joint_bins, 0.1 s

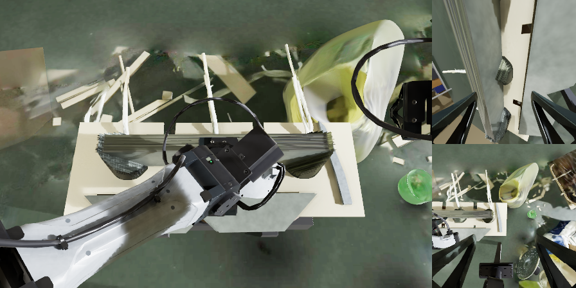R joints -12 78 99 -83 -5 -12, 282 -293 310, 48 -1 -88, 2 -100 2, 98. L joints -52 99 69 -42 -20 43, 277 -8 86, 45 -1 -89, -89 2 -45, 88. Camera 53 2 712, 41 -1 -91, -1 -100 1

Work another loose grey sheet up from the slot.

128 128 128 128 128 128 255 132 132 133 130 129 133 228
